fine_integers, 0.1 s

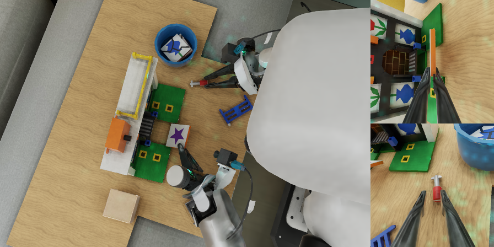R 240 -142 42, 79 40 -48, 30 -92 -26, 18. L 242 26 63, 63 -65 -43, -60 -6 -80, 6. Camera 202 130 955, 6 -17 -98, -94 -34 0
24007,-14233,4208,-24022,-1981,-13324,1801,24179,2614,6259,-15010,20444,-15855,550

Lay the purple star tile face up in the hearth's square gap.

23781,-14510,3974,-24075,-1967,-13287,1932,24190,2412,6075,-15075,20472,-15838,0
